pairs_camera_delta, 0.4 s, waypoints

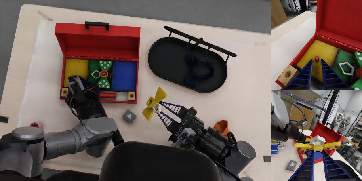R 72 50 1062, -82 -56 9, 54 -82 -22, 22. L -214 -40 1224, -39 -67 62, 89 -44 9, 25. Camera 1222, 0 -18 -98

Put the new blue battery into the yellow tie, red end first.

R: position x=+0 y=+0 z=+0 rotation rx=+0.1 ry=+0.0 rz=+0.0 grip=-22 | L: position x=-4 y=-7 z=+5 rotation rx=+0.0 ry=-0.1 rz=-0.2 grip=-1
